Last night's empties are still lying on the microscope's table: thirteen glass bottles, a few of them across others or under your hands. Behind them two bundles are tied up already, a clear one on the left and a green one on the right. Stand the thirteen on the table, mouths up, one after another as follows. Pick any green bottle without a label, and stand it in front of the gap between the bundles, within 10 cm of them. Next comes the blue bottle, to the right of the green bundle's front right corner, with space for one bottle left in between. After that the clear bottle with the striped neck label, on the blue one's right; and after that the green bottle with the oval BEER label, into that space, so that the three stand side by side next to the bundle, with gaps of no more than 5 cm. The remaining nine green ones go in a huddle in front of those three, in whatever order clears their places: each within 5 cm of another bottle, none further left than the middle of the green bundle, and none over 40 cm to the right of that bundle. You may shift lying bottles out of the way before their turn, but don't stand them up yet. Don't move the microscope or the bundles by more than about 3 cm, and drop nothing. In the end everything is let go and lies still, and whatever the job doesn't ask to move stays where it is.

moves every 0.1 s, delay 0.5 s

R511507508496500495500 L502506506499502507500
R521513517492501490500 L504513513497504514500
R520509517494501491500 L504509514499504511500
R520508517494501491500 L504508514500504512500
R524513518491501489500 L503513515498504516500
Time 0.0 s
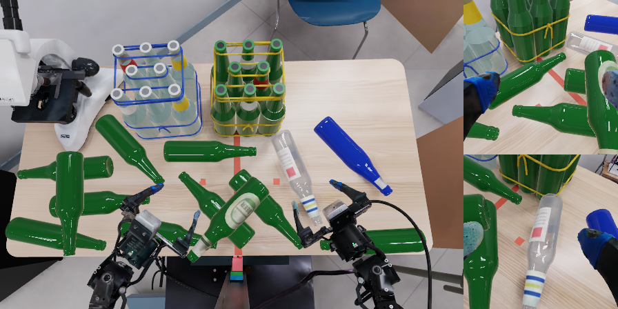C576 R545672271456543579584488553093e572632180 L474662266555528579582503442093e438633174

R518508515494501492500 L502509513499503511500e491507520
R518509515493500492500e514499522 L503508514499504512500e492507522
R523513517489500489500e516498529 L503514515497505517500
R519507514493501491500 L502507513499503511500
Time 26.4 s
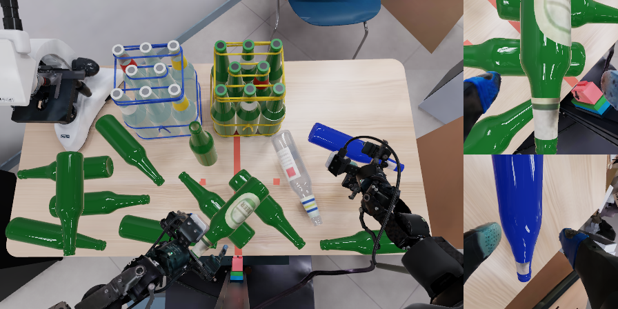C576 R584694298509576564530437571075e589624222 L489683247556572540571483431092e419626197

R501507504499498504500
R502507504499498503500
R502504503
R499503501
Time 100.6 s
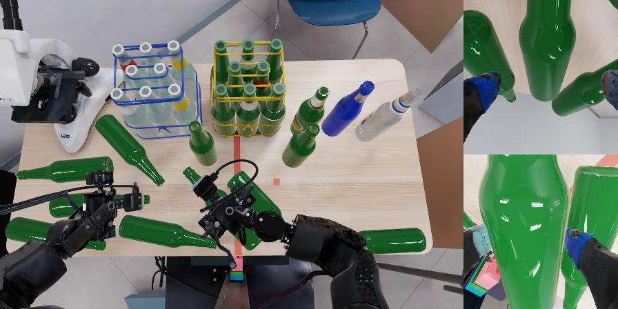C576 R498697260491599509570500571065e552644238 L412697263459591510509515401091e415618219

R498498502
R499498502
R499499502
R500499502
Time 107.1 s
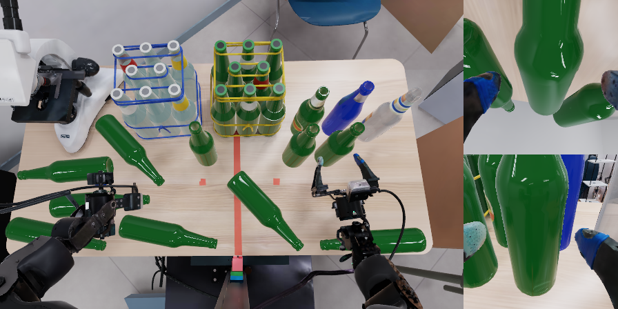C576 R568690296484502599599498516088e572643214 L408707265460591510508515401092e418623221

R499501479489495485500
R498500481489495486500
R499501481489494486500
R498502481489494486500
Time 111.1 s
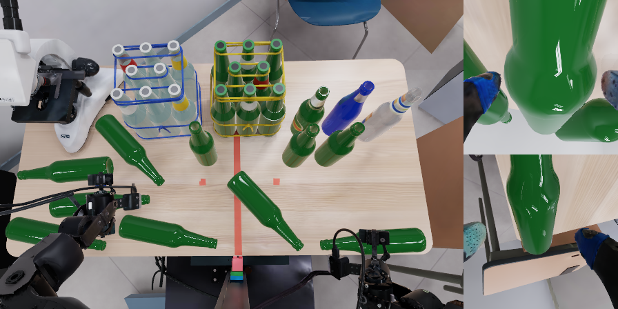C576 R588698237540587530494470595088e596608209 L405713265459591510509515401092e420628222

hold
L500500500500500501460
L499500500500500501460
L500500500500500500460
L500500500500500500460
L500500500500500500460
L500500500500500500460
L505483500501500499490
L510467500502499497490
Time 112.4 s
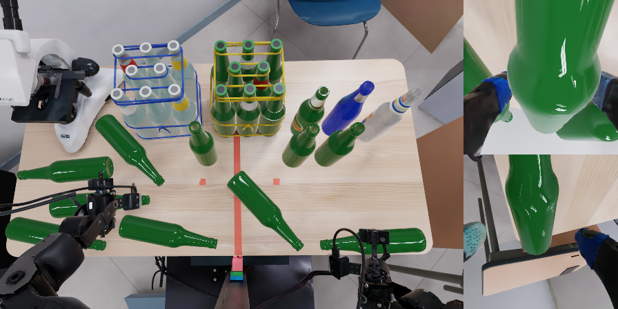C576 R588698237540587530494470595088e596608209 L407712264460591509510514401065e419626221

L493495504502500503490
L492495503502499503490
L494496504
L494496504
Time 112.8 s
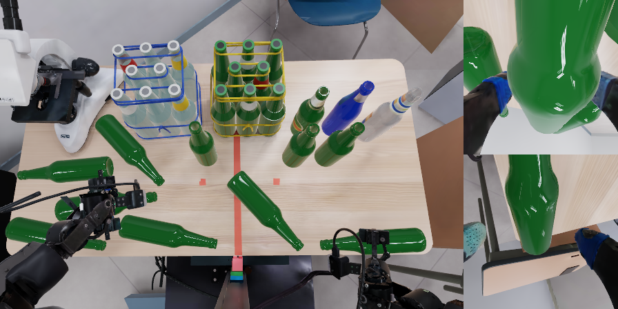C576 R588698237540587530494470595088e596608209 L419699265472595513516517403065e415620218

L495497503
L496497503
L498498502
hold
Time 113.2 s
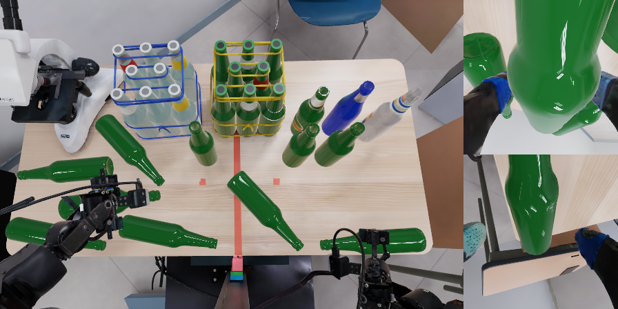C576 R588698237540587530494470595088e596608209 L418699265471595513516518403065e415619217

hold
hold
L513493503502498496490
L527487505504497491490
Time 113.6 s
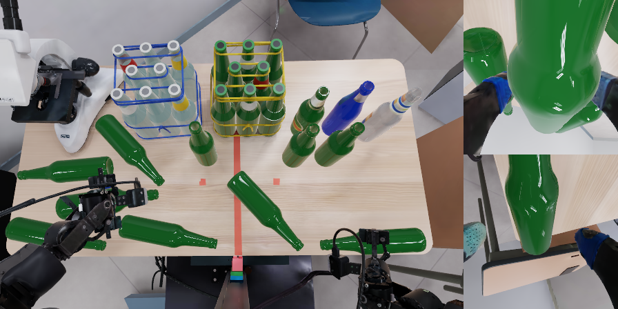C576 R588698237540587530494470595088e596608209 L417698266470594514516519403065e415619217

L528488506504498491490
L529488505504498491490
L532487505504497490490
L538486506505497487490
L526491504503499491490
L525492504503499492490
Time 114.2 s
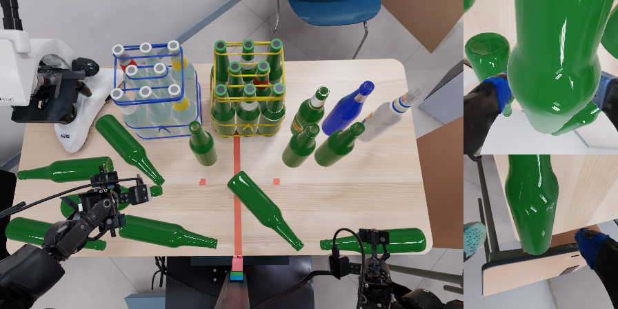C576 R588698237540587530494470595088e596608209 L424694268477596517521522405065e415618217

L531490505503497490490
L542487506504497487490
L531491504503499490490
L531492504503499490490
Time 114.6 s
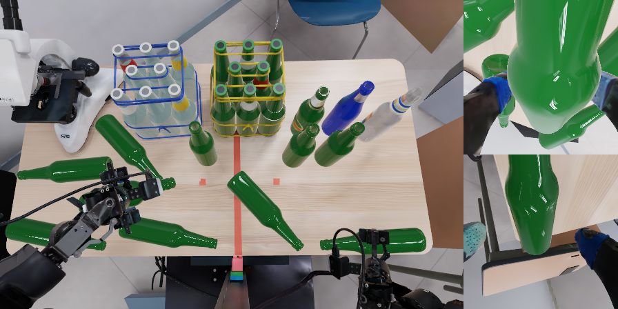C576 R588698237540587530494470595088e596608209 L435690270488597522528524407065e414618217

L535490505504498488490
L543487506504498486490
L533491504503499490490
L531491504503499490490
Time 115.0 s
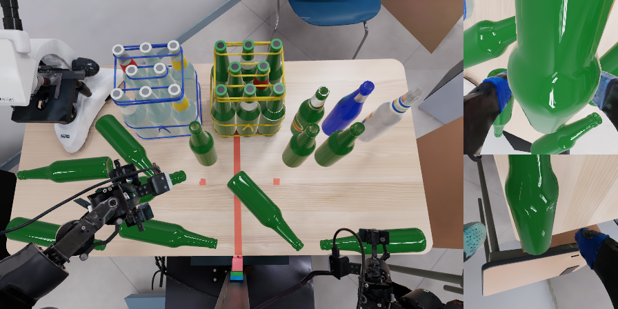C576 R588698237540587530494470595088e596608209 L445686272497597526535525410065e415619218

L535489505503498488490
L543486506504498486490
L533489503503500489490
L531490503503500489490
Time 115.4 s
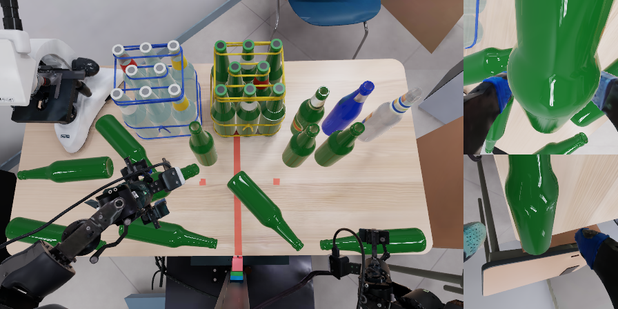C576 R588698237540587530494470595088e596608209 L456682274508595531542525413065e416621219

L536488506503498488490
L545485506504498485490
L533489503503500489490
L531489504503500489490
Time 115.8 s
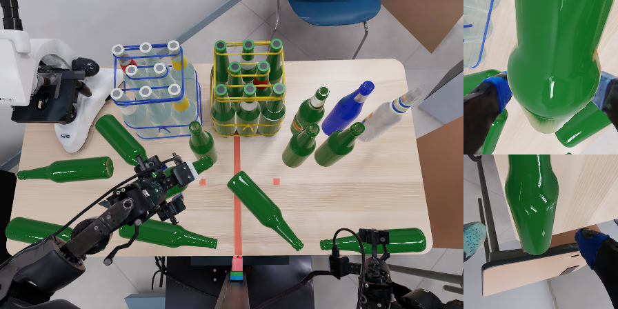C576 R588698237540587530494470595088e596608209 L467678276518592535549523416065e418625222

L536488507504498487490
L544485509505498485490
L543486511505498485490
L543486512506497484490
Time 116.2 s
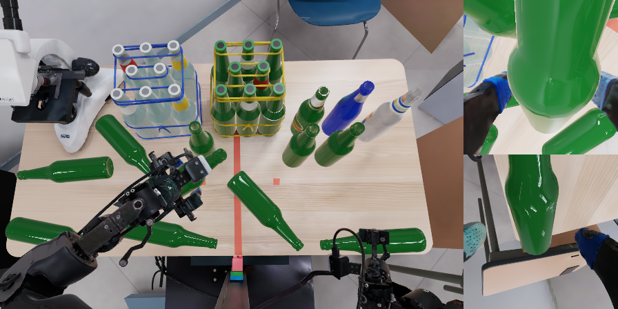C576 R588698237540587530494470595088e596608209 L477675279527587540555520419065e422629224

L540487512506497485490
L540491513506498485490
L541495515506498485490
L537497513505498486490
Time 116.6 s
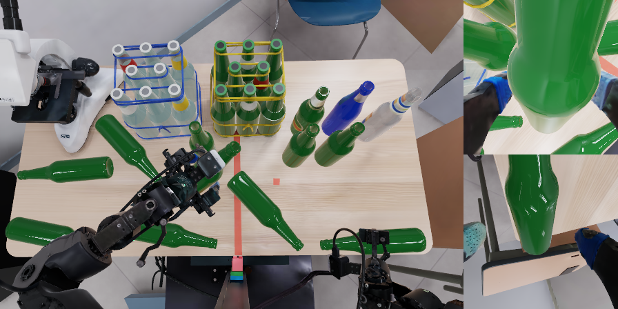C576 R588698237540587530494470595088e596608209 L489671283537581546562516423065e427633227

L536502514506497486490e526518498
L535507516507496486490e529519496
L533507514505496486490
L528513512506497487490
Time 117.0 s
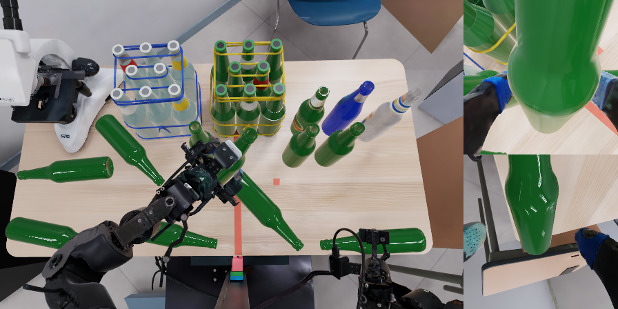C576 R588698237540587530494470595088e596608209 L502668290546569556569511429065e435639230

L525519512507497488490
L522523507504497490490
L519515503503498492490
L515509502503500493490
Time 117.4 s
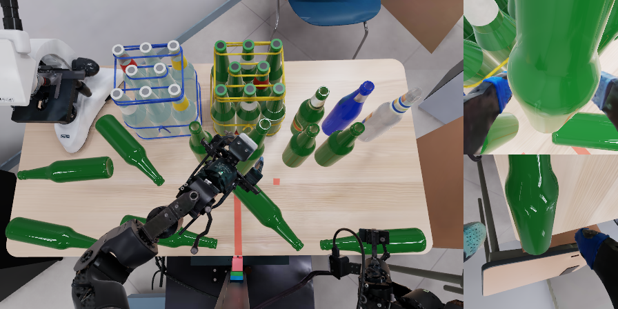C576 R588698237540587530494470595088e596608209 L513672297552557564575506434065e444645230

L513507501503500494490
L511507500502501496490
L512504498502501495490
L512500499503501495490
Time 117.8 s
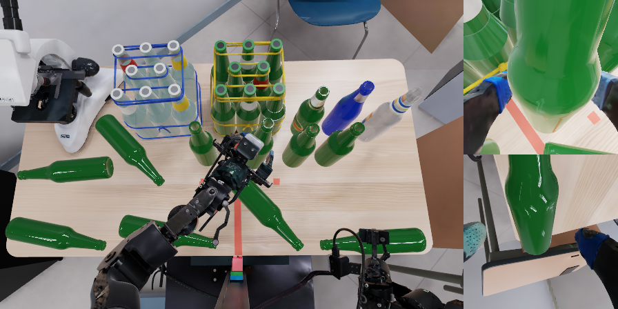C576 R588698237540587530494470595088e596608209 L519681301553547570579502439065e451649229

L512499498503502495490
L512500498502502495490
L511502497501502496490
L511504496501502497490
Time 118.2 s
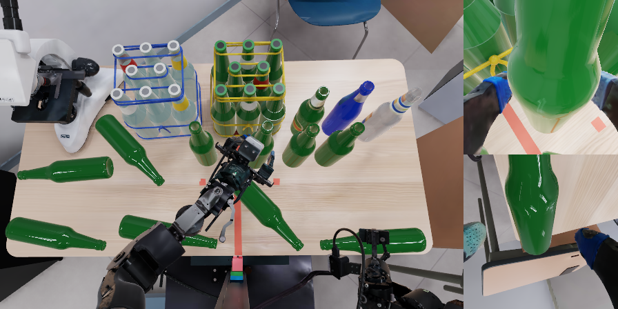C576 R588698237540587530494470595088e596608209 L519687303552545572581501441065e454650228

L509504496
L508503495
L507503495
L506503495
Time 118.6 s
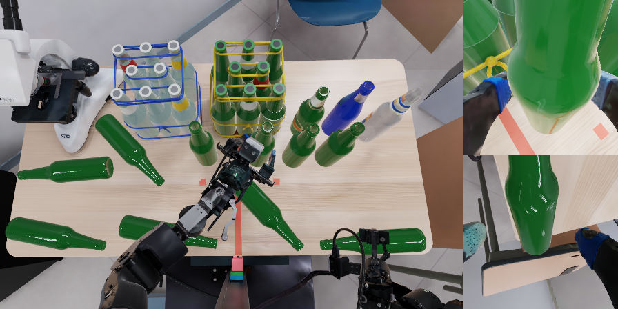C576 R588698237540587530494470595088e596608209 L520688304553541574581501441065e456650228

L506503494
L506503494
L505502495
L505501495
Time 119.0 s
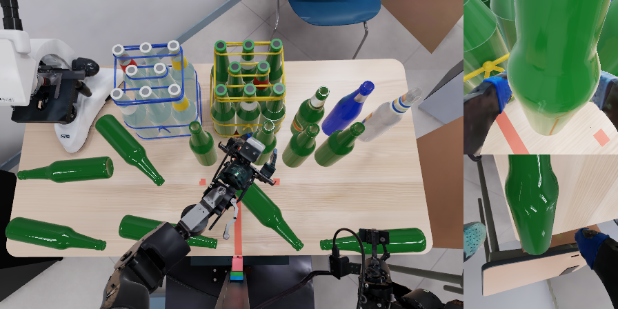C576 R588698237540587530494470595088e596608209 L521688304554539575581501441065e457650229

L504501496
L503501496
L502501497
L502501498
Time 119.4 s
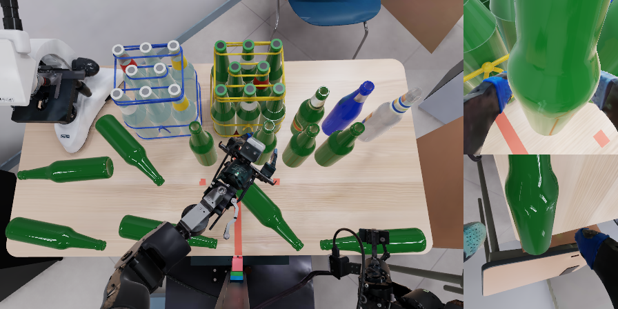C576 R588698237540587530494470595088e596608209 L521688305554539575581501441065e457650229

hold
hold
hold
hold
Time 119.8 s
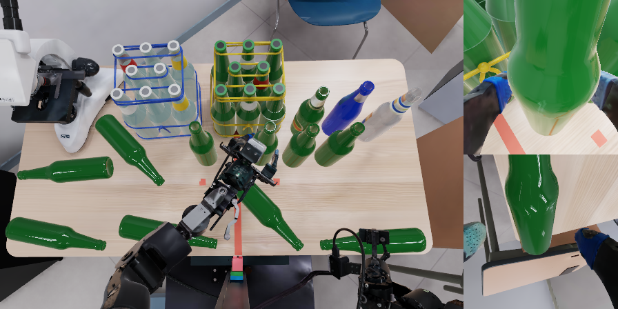C576 R588698237540587530494470595088e596608209 L522688304555539574580501440065e458650228

R500500500500499500505 L499501500499499500528
R500500500500499500505 L500501500499499500528
L499500500500500500523
L497495505502499500505
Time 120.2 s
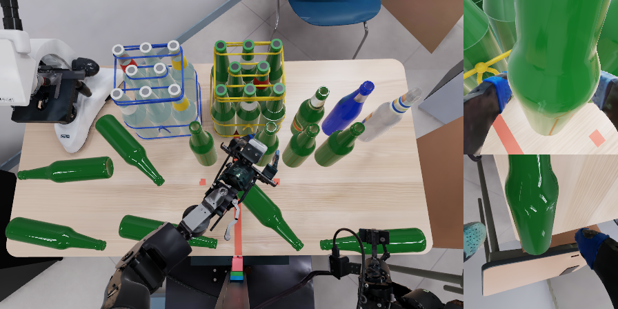C576 R588698237540587530494470595088e596608209 L522688304555539574580501440065e458650228

L497496505
L498497504
L498497503
R506513504 L491493493
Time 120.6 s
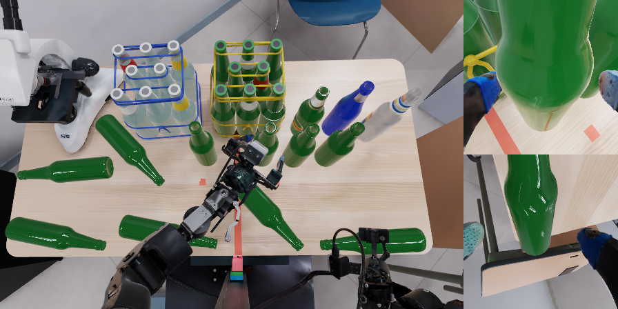C576 R588698237539587530494470595092e596608209 L524689302556541572579499439091e458650228

R512526509 L485489483
R512524508 L486492482
R512522510 L483493480498496498500
R513525511 L476491478497491496500
R512522509 L477494478497491496500
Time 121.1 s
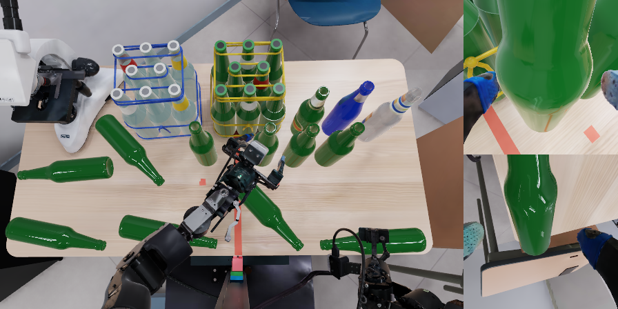C576 R589699237539587530493470595092e596610208 L523687302556539573580499440091e456650227

R507510504 L476496480495489495500
R502502501 L471497481494485493500
L479500487496490495500
L478501489496490496500
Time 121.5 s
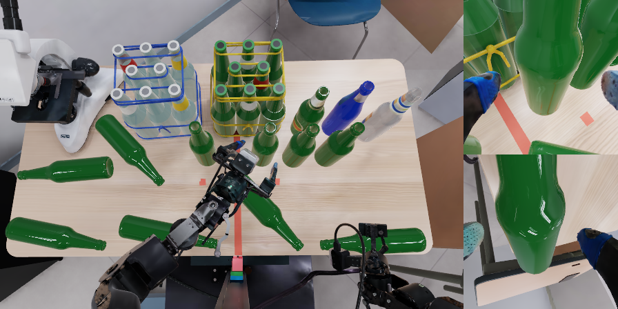C576 R593710241539587530493470595092e594617206 L515683294552539576583497445091e449651220

L469500491495485494500
L463501492494482493500
L463502493493483494500e501497471
L476501497496489496500e504499479
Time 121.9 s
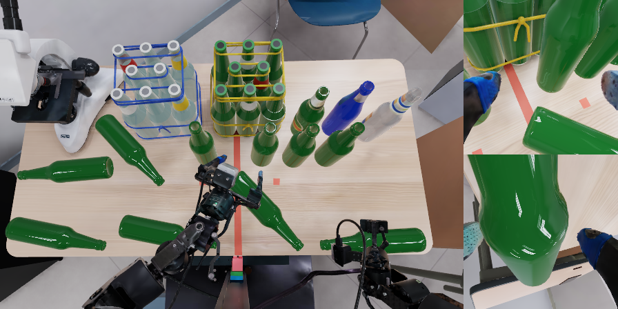C576 R595712242540587530494470595092e592620206 L506682287542541581590487459091e444650209

L476502497496489496500
L470501498495487494500
L474501499497489496500
L473502500497489497500e507499485
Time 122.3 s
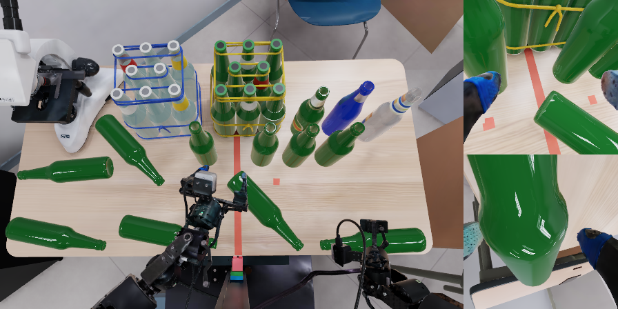C576 R595712242540587530494470595092e592620206 L492682285527543586596477482091e442649202

L468503500496486495500e510500483
L473502500497488495500
L474502499496489495500
L468502500496487494500
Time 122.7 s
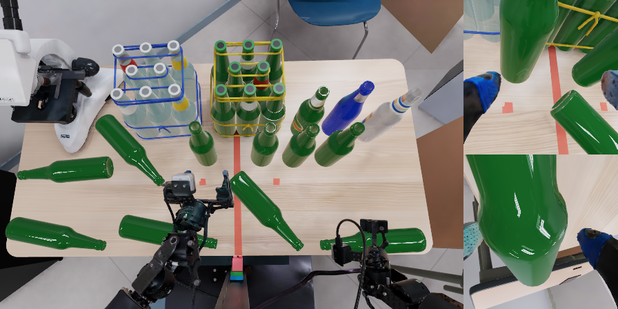C576 R595712242540587530494470595092e592620206 L482682284516546587595470498091e443648195

L472501500497489496500
L472502500497488496500e513502492
L468503500496486494500e516504493
L472503500497488496500
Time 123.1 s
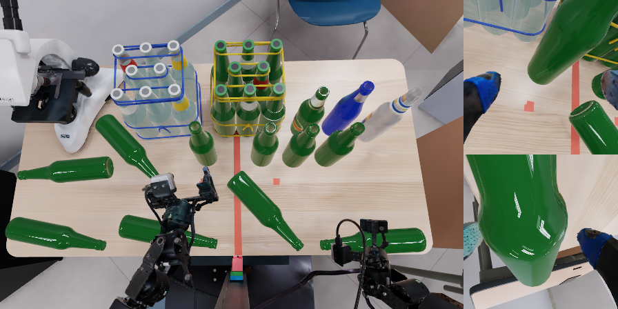C576 R595712242540587530494470595092e592620206 L471683284505550587592465515091e445648191

L472503499497488496500
L468504499496486494500
L471503499497488496500
L472503500498488495500e513505502
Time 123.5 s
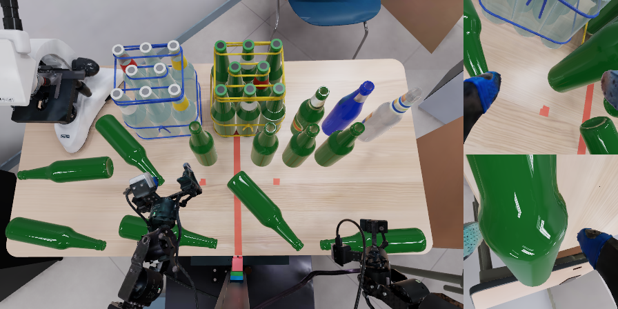C576 R595712242540587530494470595092e592620206 L458684284492554584585459534091e447648189

L468504500497486493500e516507505
L472502500498489495500
L472502500498488496500
L468505498497485494500
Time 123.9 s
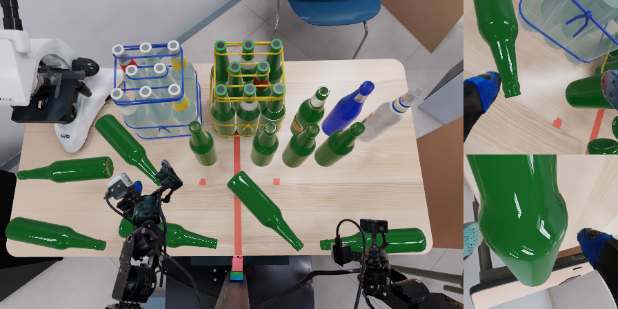C576 R595712242540587530494470595092e592620206 L446684284481557580576456548091e450649189

L475503499498489495500
L474503499498488495500e511506513
L468505499497484493500e512507518
L476503499499488495500
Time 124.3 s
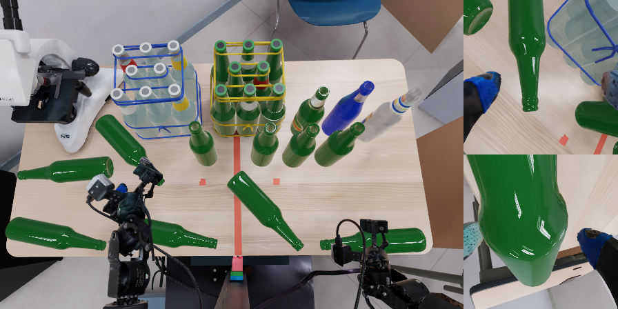C576 R595712242540587530494470595092e592620206 L435685284473561574563453562091e454651191

L477503499499488495500
L472506498497485493500
L466506500497482492500
L467507501497482492500e507503533
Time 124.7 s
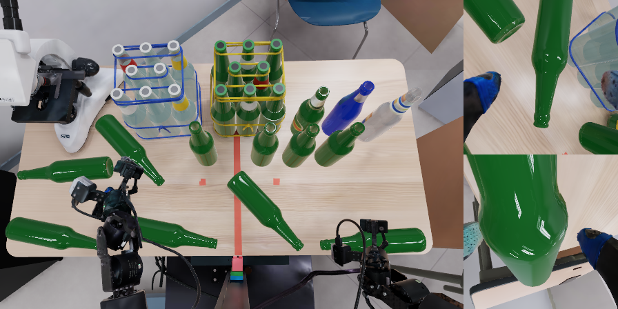C576 R595712242540587530494470595092e592620206 L423687283464566566546451574091e455652196

L469509501497482493500e514502539
L477511503498483492500
L486510503499489493500
L490509504499493496500
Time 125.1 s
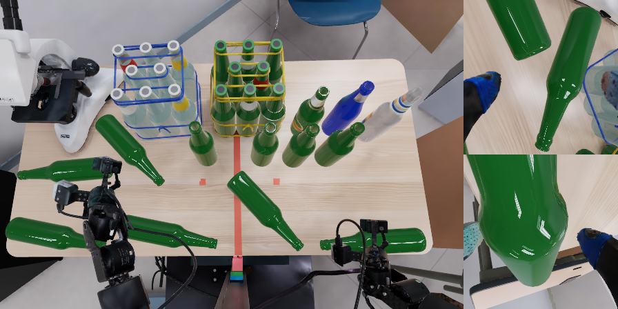C576 R595712242540587530494470595092e592620206 L413689282458571556526450583091e456653204

L491510503498495497500e505497519
L492510503499496498500e505496519
L496508505501497497500
L498508503499498498500
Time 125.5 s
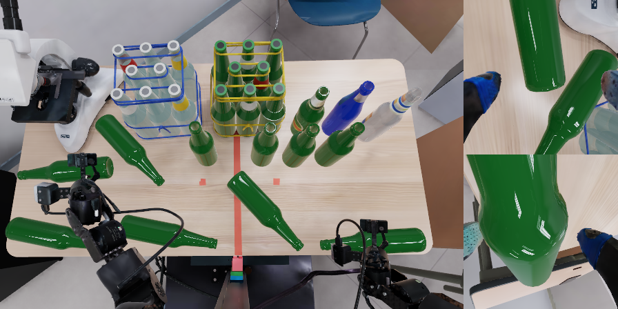C576 R595712242540587530494470595092e592620206 L402692283453576544503451587091e458654216

L496506502499498499500
L495505503500497499500e503496513
L493505502e504495515
L497504503501498498500
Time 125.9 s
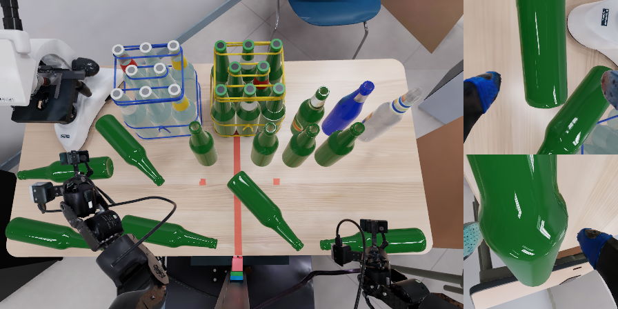C576 R595712242540587530494470595092e592620206 L398695283452579540496453588091e459652223

L502504502
L501501501
hold
hold
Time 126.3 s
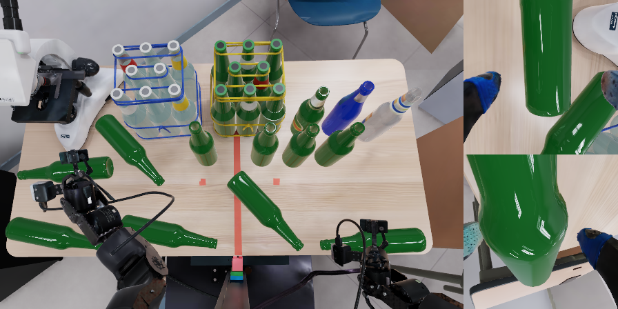C576 R595712242540587530494470595092e592620206 L395697284451579537493454588091e459651226

hold
R500501500499501500460
R500500501500501500460
R500500501500500500460
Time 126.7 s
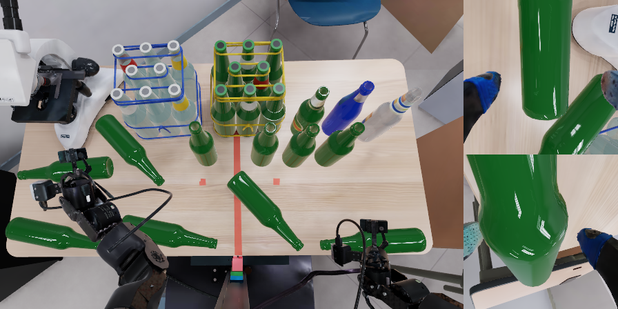C576 R595712242540587530494470595092e592620206 L395698285452579537492453588091e459651228

R501500500500500500460
R501500500500500500460
R501500500500500500460
R499484502501502501490
R496469504502503503490
